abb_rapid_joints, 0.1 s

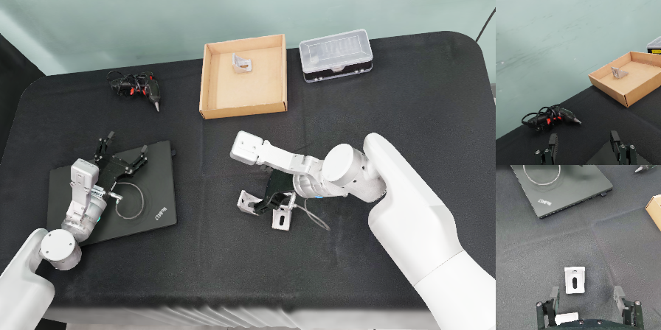R joints 37 40 -46 -90 18 31 48, 468 -67 99, 24 69 -68, 95 -29 4, 70. L joints -11 35 27 -80 -14 -7 1, 579 232 103, 95 -30 -13, -33 -88 -33, 70. Camera 136 -222 873, 43 21 -88, 4 -98 -21
T_ROB_R: MoveAbsJ [37.5,39.9,-46.3,-90.1,17.6,31.2,48.3], vmax, fine, tool0;
T_ROB_R: g_MoveTo 69.8;
T_ROB_L: MoveAbsJ [-11.1,35.0,27.0,-80.4,-14.3,-6.8,1.0], vmax, fine, tool0;
T_ROB_L: g_MoveTo 69.8;

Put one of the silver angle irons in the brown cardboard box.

T_ROB_R: MoveAbsJ [39.0,39.0,-47.6,-89.1,17.1,31.6,49.9], vmax, fine, tool0;
